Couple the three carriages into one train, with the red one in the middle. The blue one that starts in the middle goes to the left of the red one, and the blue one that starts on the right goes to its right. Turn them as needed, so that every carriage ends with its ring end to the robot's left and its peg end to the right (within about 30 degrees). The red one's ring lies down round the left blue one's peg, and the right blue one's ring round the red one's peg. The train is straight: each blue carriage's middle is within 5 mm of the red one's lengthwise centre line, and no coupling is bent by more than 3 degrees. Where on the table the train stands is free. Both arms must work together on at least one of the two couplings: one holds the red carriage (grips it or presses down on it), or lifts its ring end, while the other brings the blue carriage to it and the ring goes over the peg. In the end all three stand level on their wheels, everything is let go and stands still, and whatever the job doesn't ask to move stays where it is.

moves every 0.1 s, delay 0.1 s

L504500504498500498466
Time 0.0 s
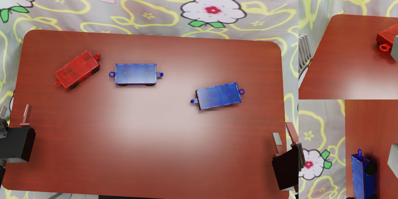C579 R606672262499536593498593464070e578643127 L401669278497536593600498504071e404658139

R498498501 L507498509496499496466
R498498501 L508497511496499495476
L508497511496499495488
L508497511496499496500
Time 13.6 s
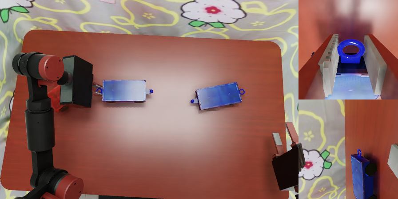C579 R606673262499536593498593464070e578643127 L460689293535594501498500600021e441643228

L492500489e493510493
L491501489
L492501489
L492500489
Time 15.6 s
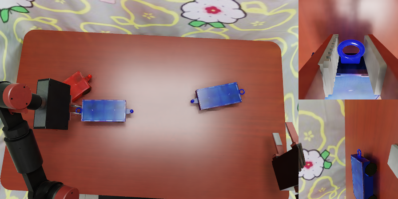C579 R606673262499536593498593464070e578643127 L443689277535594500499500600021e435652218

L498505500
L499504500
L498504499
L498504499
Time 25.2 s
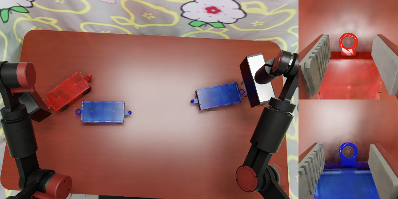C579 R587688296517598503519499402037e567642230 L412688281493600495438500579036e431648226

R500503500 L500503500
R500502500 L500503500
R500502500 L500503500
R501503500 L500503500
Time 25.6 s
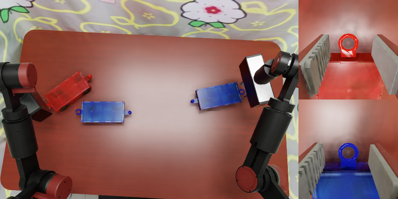C579 R587689296517598503519499402037e567642229 L412689281493600495438500579036e431648226

R501503500 L500503500
R500503500 L500503500
R500503500 L500503500
R500503500 L500503500
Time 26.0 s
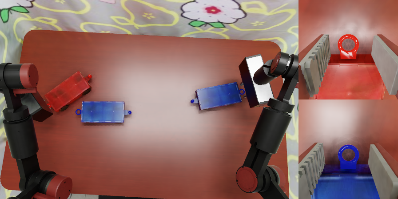C579 R587690296517598503519499402037e567643229 L412690281493600495438500579036e431649225

R500503500 L500503500
R500502500
R500502500 L500502500
R500503500 L500503500
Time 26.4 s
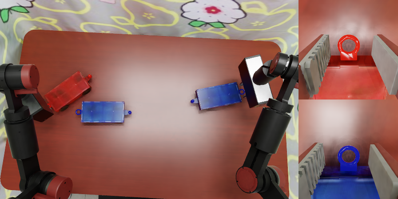C579 R587691296517598503519499402037e567643229 L412691281493600495439500579036e431649225

R500503500 L500503500
R501503500 L500503500
R501503500 L500503500
R500503500 L500503500
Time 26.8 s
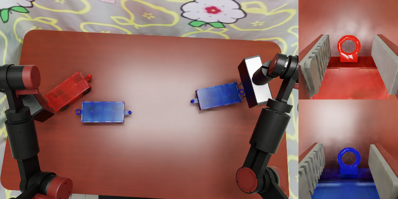C579 R587692296517598503519499402037e567643229 L412692281493600495439500579036e431649224

R500503499 L500503500
hold
R500502500 L500502500
R500502500 L499502500
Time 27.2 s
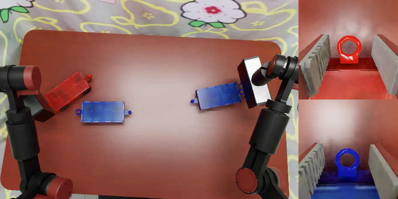C579 R587693296517598503519499402037e568643228 L413693281493600495439500579036e431650224

R501502500 L500503500
R501503500 L500503500
R500503500 L500502499
R500501500500500500463 L500501500500500500464
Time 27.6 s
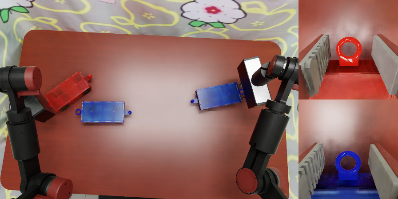C579 R588694296517598503519499402037e568644228 L412694281493600495439500579036e431650224

R500500500500500500463 L500501500500500500464
R500500500500500500474 L500501500500500500475
R500500500500500500480 L500500500500500500480
R500500500500500500480 L500500500500500499480
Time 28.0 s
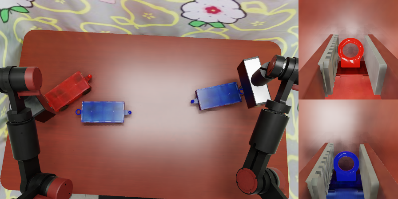C579 R588694296517598503519499402020e568644228 L412694281493600495439500579021e431650223

R500500500500500500480 L500500500500500500480
hold
hold
hold
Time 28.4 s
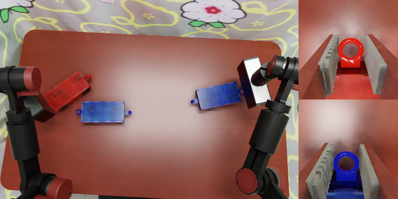C579 R588694296517598503519499402020e568644228 L412694281493600495438500579021e431650224

hold
R500497500 L500497500
R500493500 L500494500
R500488500 L500487500
R500483500 L500482500
R497489499500496500490 L500483501
R494496498500492500490 L500485501
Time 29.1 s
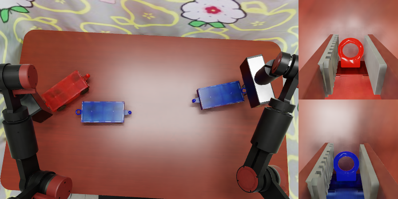C579 R588689296517598503520499402020e568643229 L412689280493600494438500579021e431649225

R492498497500492500490 L500486501
R493499497500492500490 L500487501
R493500497500492500490 L505490502
R492501497500491500490 L509491504500501500490
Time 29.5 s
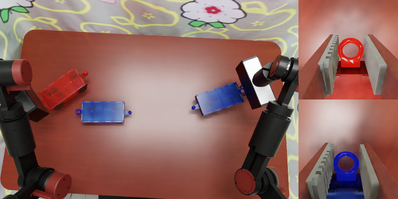C579 R585688295517598505532499405020e567644227 L412683281493600494438500579021e431646228

R492500497500491500490 L510491505
R493500497500491500490 L511492505501502500490
R496500498500495500490 L506495503
R497500498500496500490 L507499502
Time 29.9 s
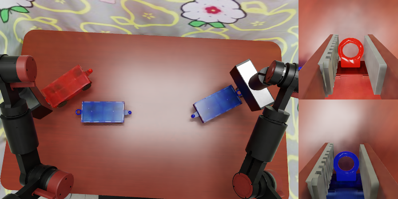C579 R582688293516598507544499410020e566645225 L417680282493600495440500580021e433644230

R495500498500494500490 L512500504500501500490
R494500498500494500490 L513499504500502500490
R494500498500493500490 L513499504500502500490
R495501498500493500490 L513500505500502500490
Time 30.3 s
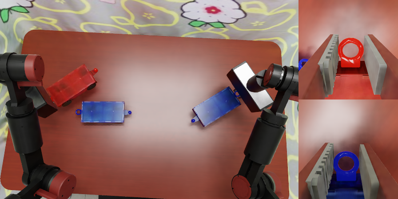C579 R580688293516598509552499414020e565646224 L421680284493600495442500581021e436643230

R496501498500495500490 L510500504
R496500498500495500490 L510499503500501500490
R495500498499493500490 L513499503500502500490
R494500498499493500490 L514499503500502500490
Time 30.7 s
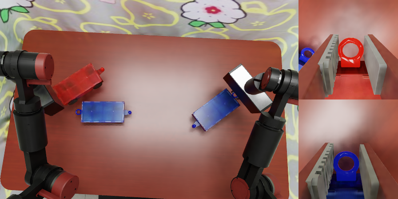C579 R579688292515598510560499420020e565647222 L426680285493600495444500583021e438642230

R494500498500493500490 L513500504500502500490
R494500498500493500490 L513500504500502500490
R497500498500496500490 L509499502
R497500498500495501490 L509499502500502500490
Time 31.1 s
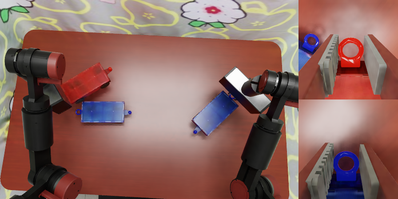C579 R576688291514598511567499426020e565648221 L431680287492600495446500584021e441640230

R495500498500493500490 L512500502
R495500498500493500490 L514500502501502500490
R495500498500493500490 L514500502500503500490
R495500498500493500490 L513500502e499499502
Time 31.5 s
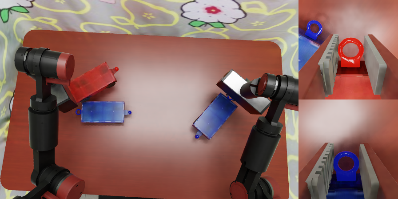C579 R574688290512598512575499433020e565648220 L436680288492600495449500586021e443639230

R494500497500492500490 L513499502500502500490e498500502
R494500497500492500490 L513499501
R495500498500493500490 L513500501501502499490
R495500498500492500490 L513500501501503500490
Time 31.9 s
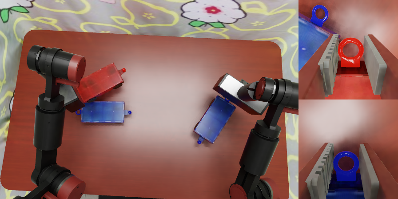C579 R572688289511598514582499443021e565649218 L442680288492600495451500587021e443639231

R495501498500493500490 L512500501
R495501498500494500490 L512500500500502500490
R495500498500492500490 L513499500500502500490e498499502
R495500498500491500490 L514499500500502500490e497499503
